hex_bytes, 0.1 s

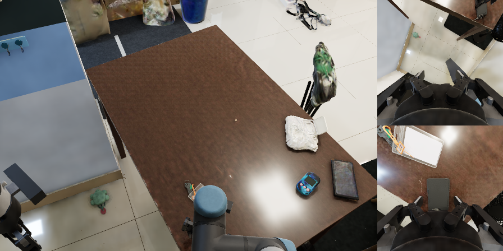R 52 941 291, 1 100 0, 92 -1 -38, 85. L -355 665 215, -2 100 -2, 77 0 -64, 85. Camera 967, 0 79 61, 100 0 0

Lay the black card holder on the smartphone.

7FF80080B800800800003800800800800800800001
